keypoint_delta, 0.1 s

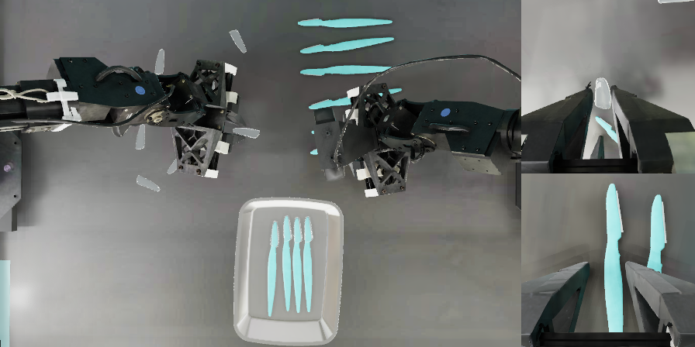R 118 854 52, -34 94 -6, -17 0 98, 22. L -52 825 75, 40 91 -8, 18 1 98, 12. Camera 870, -2 100 1, 100 2 0

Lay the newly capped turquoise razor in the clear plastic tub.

R502504499501500496499500504 L509500478498500499505501523
